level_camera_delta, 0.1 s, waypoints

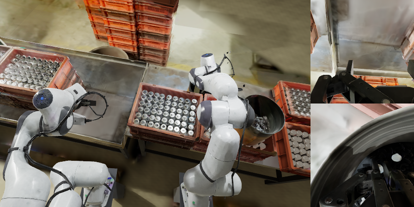R 419 1058 649, 29 90 -32, -91 15 -39, 13. L -365 804 452, 4 89 46, -100 1 7, 88. Camera 1192, 1 87 49, 100 -1 0

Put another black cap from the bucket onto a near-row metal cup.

R495486506500492500487
